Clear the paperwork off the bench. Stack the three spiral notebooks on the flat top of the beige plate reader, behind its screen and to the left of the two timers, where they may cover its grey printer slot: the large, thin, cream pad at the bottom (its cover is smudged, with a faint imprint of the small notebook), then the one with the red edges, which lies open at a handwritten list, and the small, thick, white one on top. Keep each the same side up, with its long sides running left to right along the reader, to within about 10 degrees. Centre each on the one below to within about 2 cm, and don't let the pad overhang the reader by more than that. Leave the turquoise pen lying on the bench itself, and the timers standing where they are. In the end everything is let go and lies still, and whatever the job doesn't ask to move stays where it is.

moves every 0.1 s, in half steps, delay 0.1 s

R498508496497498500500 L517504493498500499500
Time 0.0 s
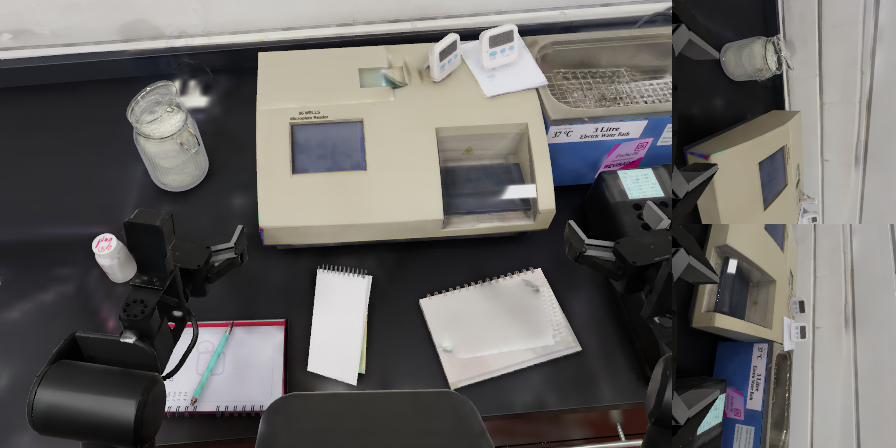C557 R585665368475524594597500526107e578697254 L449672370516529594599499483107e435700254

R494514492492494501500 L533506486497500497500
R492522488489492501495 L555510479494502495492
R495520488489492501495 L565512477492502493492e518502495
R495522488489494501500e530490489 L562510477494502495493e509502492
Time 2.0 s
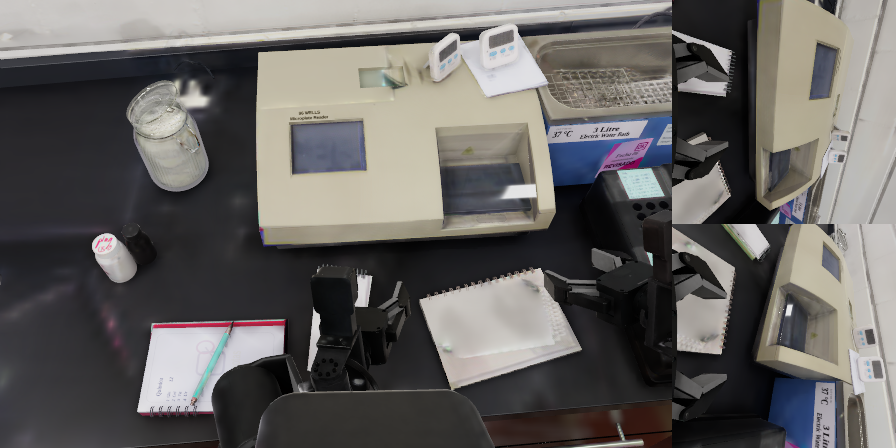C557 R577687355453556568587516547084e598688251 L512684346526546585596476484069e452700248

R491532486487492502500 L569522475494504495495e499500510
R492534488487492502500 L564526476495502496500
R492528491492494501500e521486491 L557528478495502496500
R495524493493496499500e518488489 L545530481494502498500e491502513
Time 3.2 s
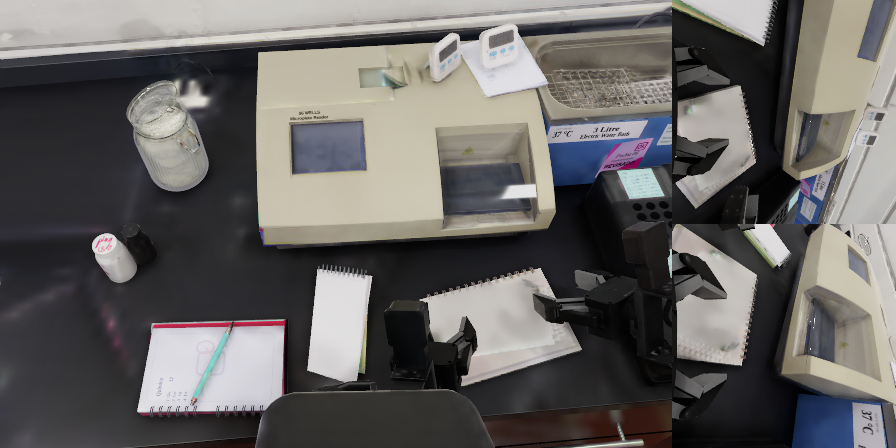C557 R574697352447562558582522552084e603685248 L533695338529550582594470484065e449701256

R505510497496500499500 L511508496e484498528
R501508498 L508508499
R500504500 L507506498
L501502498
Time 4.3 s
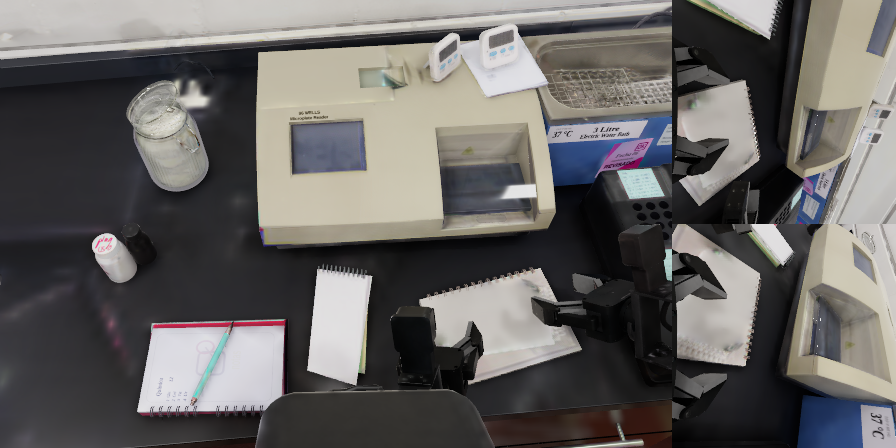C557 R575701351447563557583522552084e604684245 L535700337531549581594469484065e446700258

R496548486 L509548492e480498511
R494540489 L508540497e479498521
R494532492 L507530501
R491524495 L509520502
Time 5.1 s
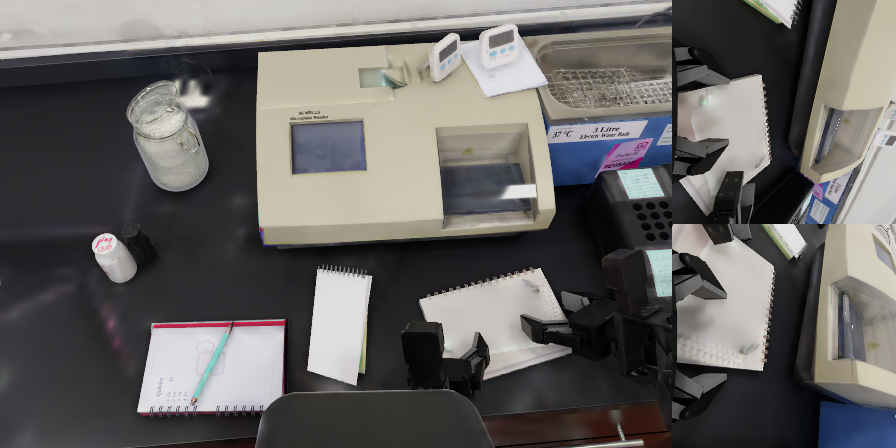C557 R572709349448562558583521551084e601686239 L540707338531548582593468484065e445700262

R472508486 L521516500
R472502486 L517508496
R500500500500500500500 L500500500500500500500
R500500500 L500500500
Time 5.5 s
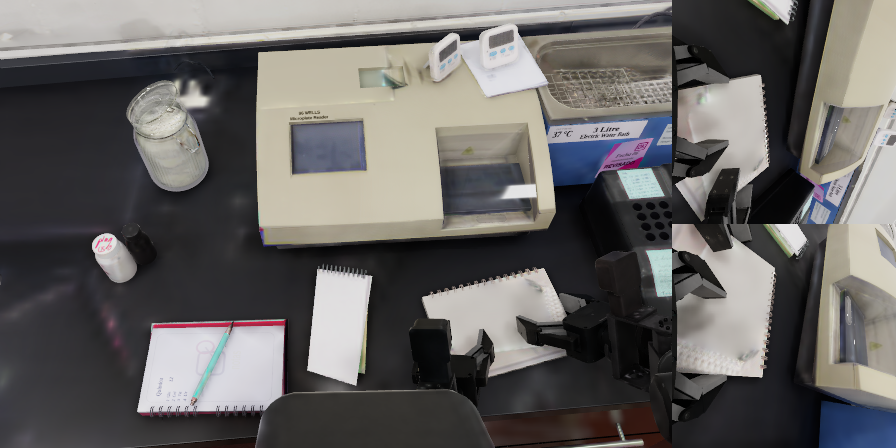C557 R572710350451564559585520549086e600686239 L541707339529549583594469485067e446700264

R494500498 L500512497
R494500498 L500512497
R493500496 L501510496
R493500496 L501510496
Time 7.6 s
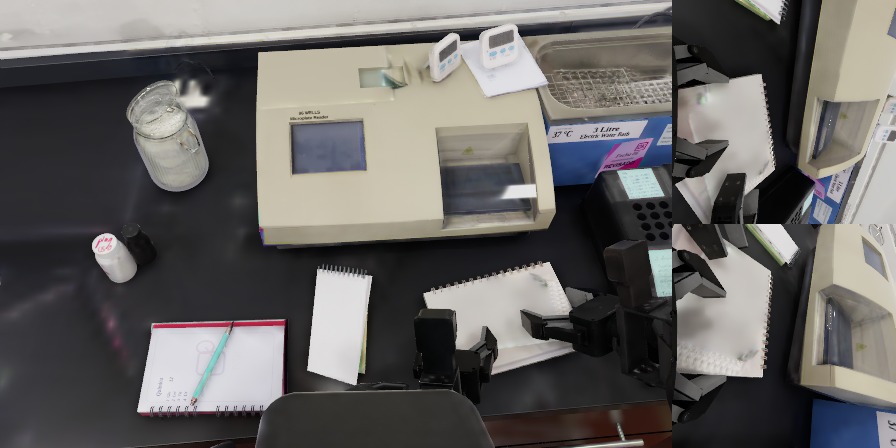C557 R571702349451564559585521548086e602685243 L541702338529552581595471484068e446698271

R475496492500494506500 L515490495
R477498490498494506500 L514490493
R477496490498494506500 L515490495
R475496492500492506500 L515490495
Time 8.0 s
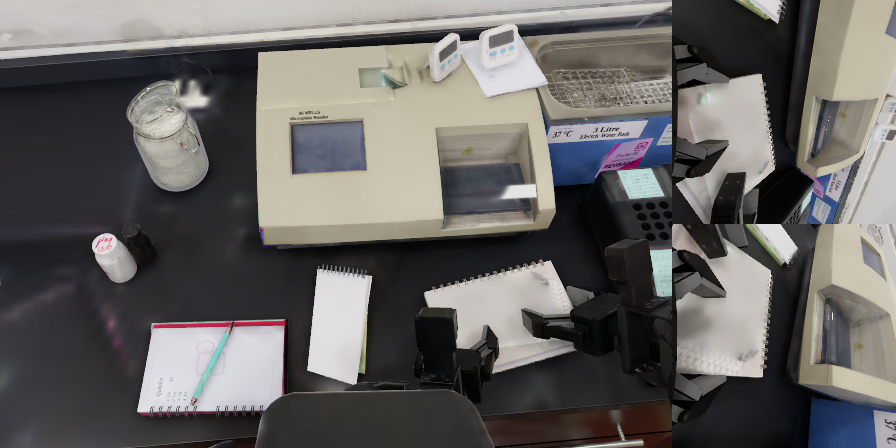C557 R572702348451564559585521548086e602685243 L541702338529552581595471484068e446698271

R475496492500492506500 L514492493
R477498490498492506500 L514492493
R477498490498494506500 L515492495
R475496492499494507500 L515492495
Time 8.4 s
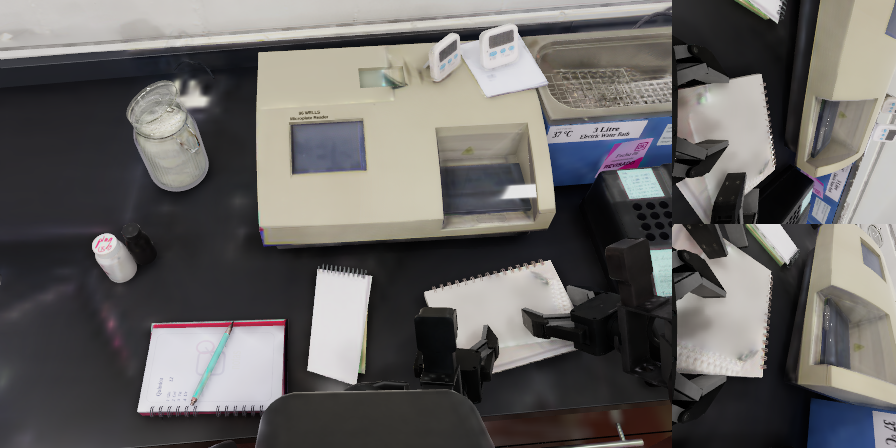C557 R572701349451564559585521548086e603685243 L541702338529552581595471484068e446698271

R475496492500494506500 L514492493
R475496492500492506500 L514490493
R475496492499492504500 L515490495
R477498490498494506500 L515492495
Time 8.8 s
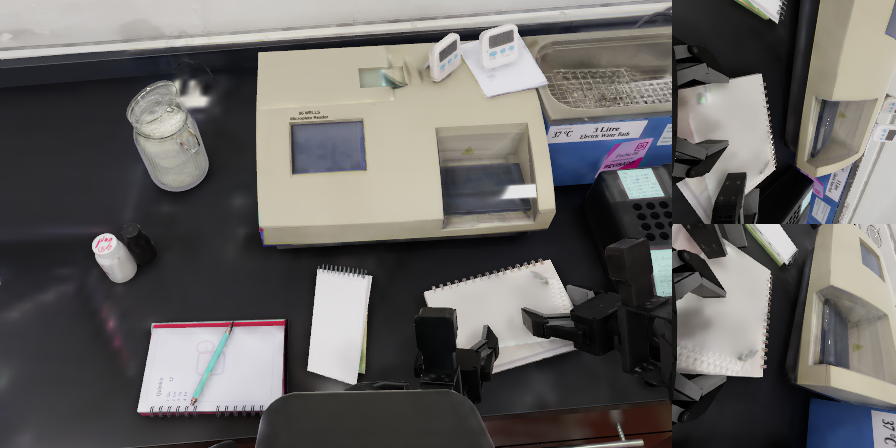C557 R572701349451564559585521549086e602685243 L541702338529552580594471484068e446698271

R477498490499494507500 L515492495
R475496492500494506500 L515492495
R475498492499492504500 L514492493
R475498492498492506500 L514492493
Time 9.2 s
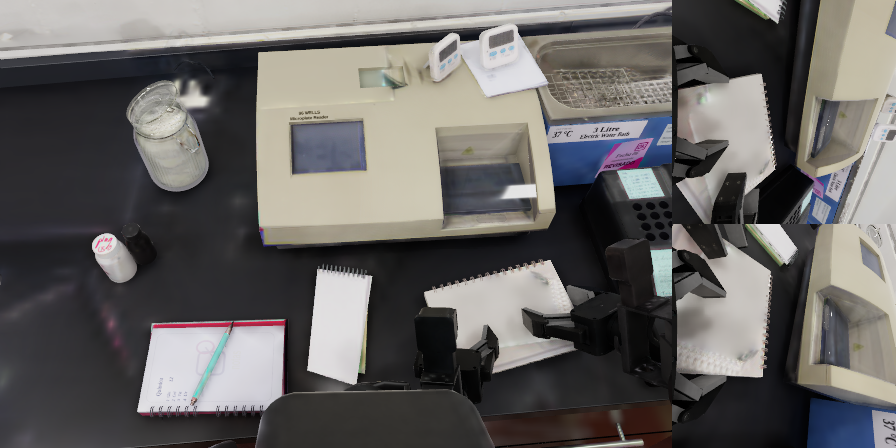C557 R572701349451564559585521548086e602685243 L541702338529552580595471484068e446698271

R475498492498494506500 L515490495
R477498490499494507500 L515492495
R475498492500494506500 L515492495
R477498490500494506500 L514492493
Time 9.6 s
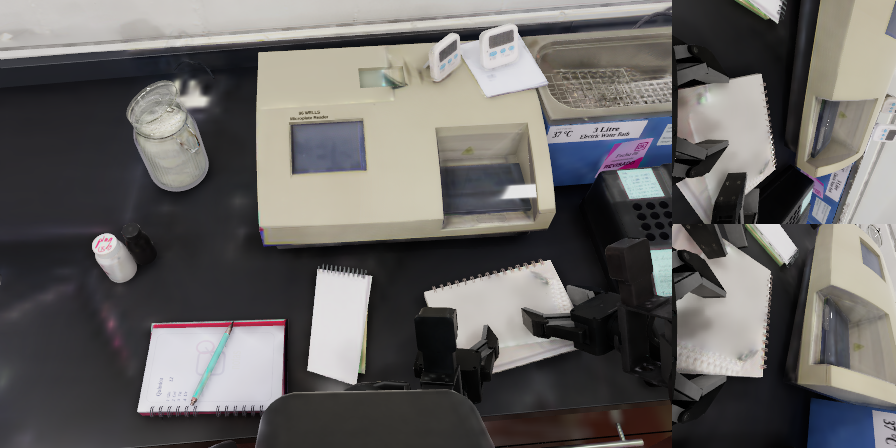C557 R572701349451564559585521548086e603685243 L541702338529552580595471484068e446698271

R477496490499492504500 L514490493
R477496490498492506500 L515490495
R475496492498494506500 L515492495
R475498492500494506500 L514492493
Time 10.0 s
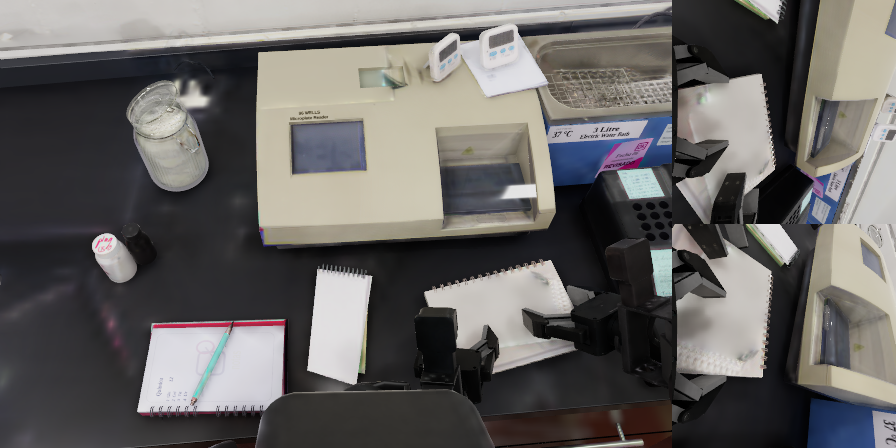C557 R572701348451564559585521548086e603685243 L541702338529552581595471484068e446698271

R475498492500494506500 L514492493
R477498490499494504500 L515492495
R475498492498492506500 L515492495
R475496492499492507500 L514492493
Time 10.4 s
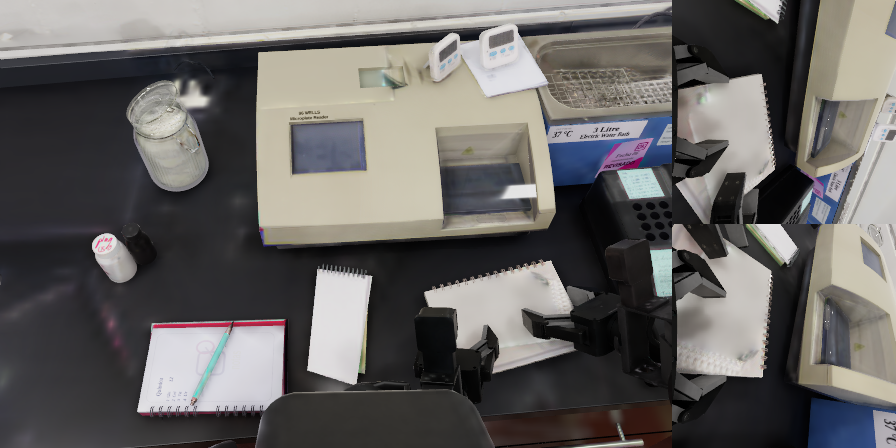C557 R572702349451564559585521548086e602685243 L541702338529552581595471484068e446698271

R475496492500494506500 L514492493
R475498492499494504500 L515492495
R477498490498494506500 L515492495
R475496492499492507500 L514492493
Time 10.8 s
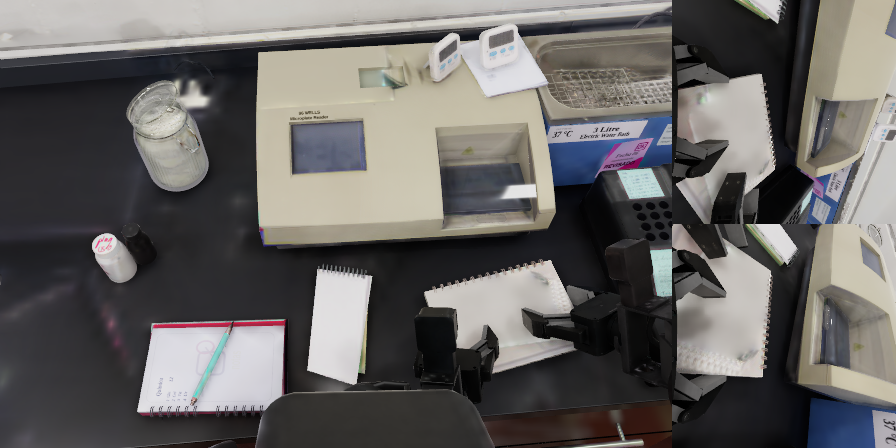C557 R572702349451564559585521548086e602685243 L541702338529552581595471484068e446698271

R475496492500492506500 L514492493
R477498490499492504500 L515492495
R477498490498494506500 L515492495
R477498490498494506500 L514492493
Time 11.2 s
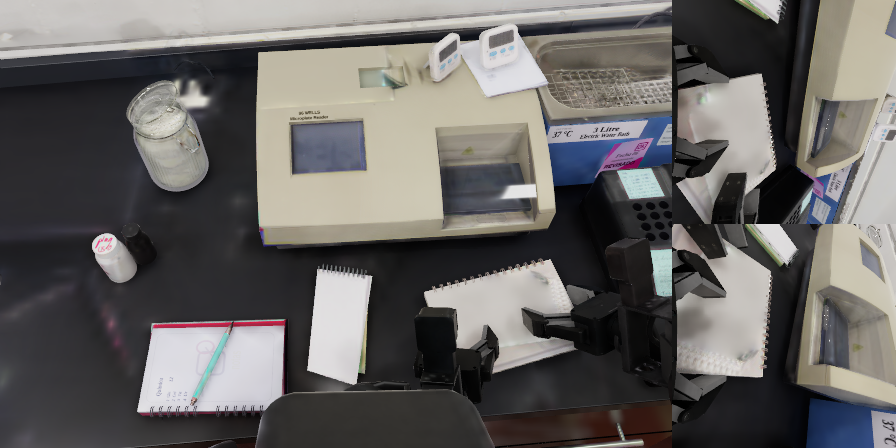C557 R572702349451564559585521548086e603685243 L541702338529552581595471484068e446698271

R475496492500494506500 L514490493
R475496492500494506500 L515490495
R475496492500494506500 L515492495
R475496492499492504500 L515492495
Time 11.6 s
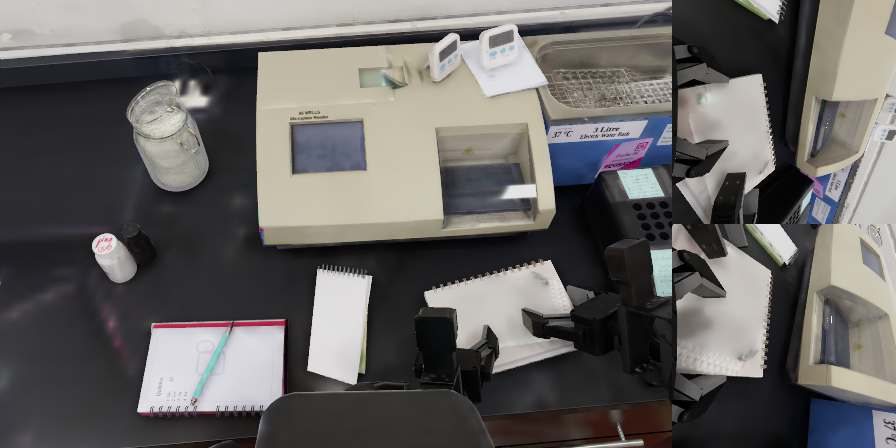C557 R572701349451564559585521548086e602685242 L541702338529552581595471485068e446698272

R475496492499492504500 L515492495
R470482492505496507500 L508470499508508497500
R463468491511500509500 L503450503514510496500
R454448492518504510500 L493434505521516497500
R448434492523506510500 L486428507526520501500
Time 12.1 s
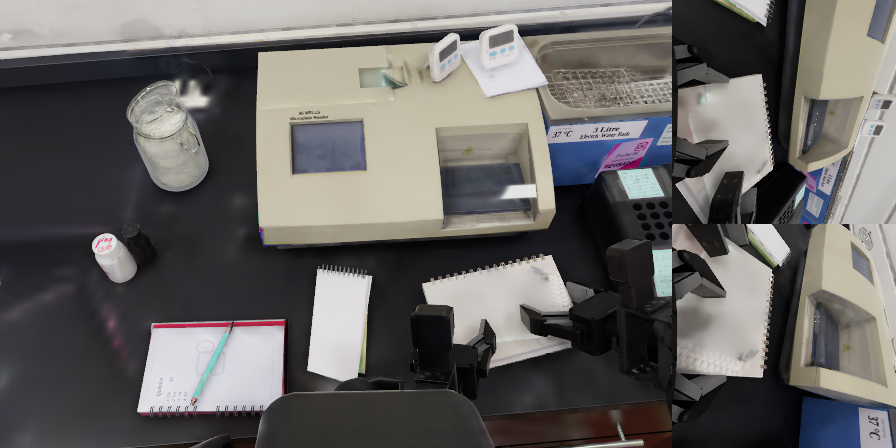C557 R569696349453559566587518546086e598688241 L538696340532545583594474478068e442697275

R444426494526506510500 L482424511528520501500
R444428494525506511500e456518480 L482424511527518500500
R439430500523504510500e464516495 L480426514523518501500
R437434506519502509500 L477428520520518501500
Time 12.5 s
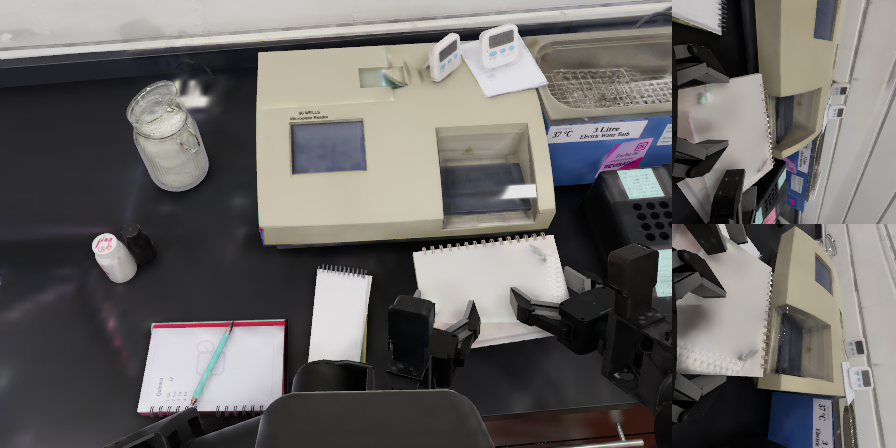C557 R564682350459544580591513539086e588693241 L532682343539531587592482465068e431693281

R429436523516498509500 L471430533517514499500
R424438535513496506500e474516576 L466436542513510498500e462476525
R424446542506494505500e481508595 L468446546507508498500e472478520
R428456543503490505500 L471456546501506498500
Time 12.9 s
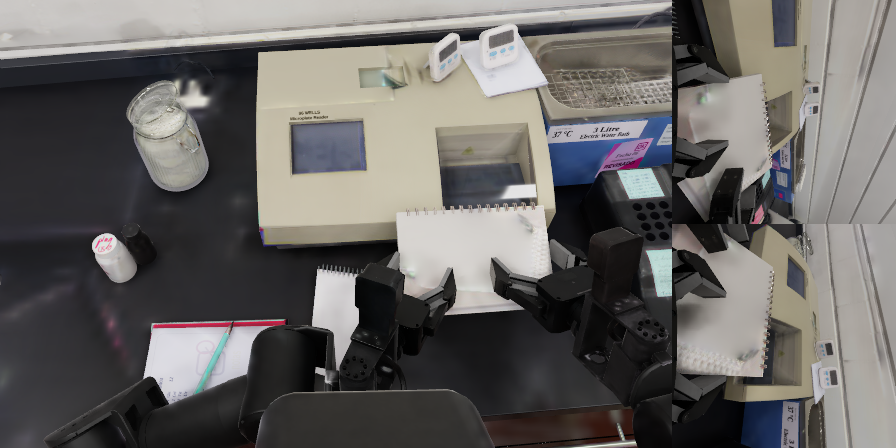C557 R555672358463538585593512535086e582695252 L523671353543524587590487459068e423687287

R432460542503488505500 L476460543
R431464543502490504500 L475462544500504497500
R429464545499490504500 L473464546498504496500
R431464543499488504500e508474582 L475464544498506496500
